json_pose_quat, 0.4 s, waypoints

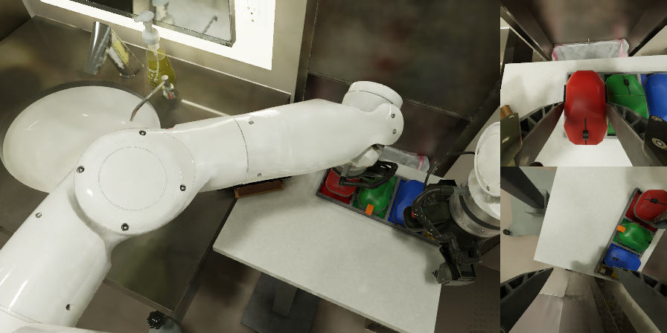R 364 -316 131, 12 -3 -99, 99 10 11, 85. L 548 -196 50, 38 -12 -92, -32 -95 0, 62. Camera 85 -56 705, 56 8 -83, 15 -99 0
{"right": {"position": [0.364, -0.316, 0.131], "rotation": [0.052, 0.671, 0.739, 0.030], "gripper": 0.085}, "left": {"position": [0.548, -0.196, 0.050], "rotation": [0.031, 0.966, -0.158, 0.203], "gripper": 0.062}}

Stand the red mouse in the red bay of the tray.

{"right": {"position": [0.364, -0.317, 0.131], "rotation": [0.054, 0.671, 0.739, 0.029], "gripper": 0.086}, "left": {"position": [0.549, -0.196, 0.041], "rotation": [0.032, 0.966, -0.157, 0.205], "gripper": 0.020}}
